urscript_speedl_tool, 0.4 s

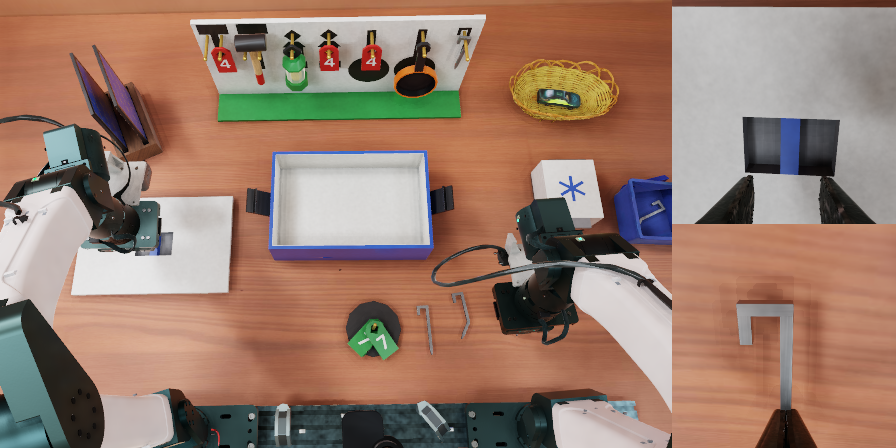R 264 765 100, 1 99 -13, 100 0 9, 4. L -309 726 226, -4 99 14, 100 4 3, 33. Camera 795, -1 95 32, 100 1 0

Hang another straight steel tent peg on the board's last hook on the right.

speedl(in_tool([0.103, -0.015, -0.138, -0.02, 0.35, 0.03]), a=5) # right
rq_move(255) # right
speedl(in_tool([0.000, 0.000, 0.000, 0.00, 0.00, 0.00]), a=5) # left
rq_move(169) # left
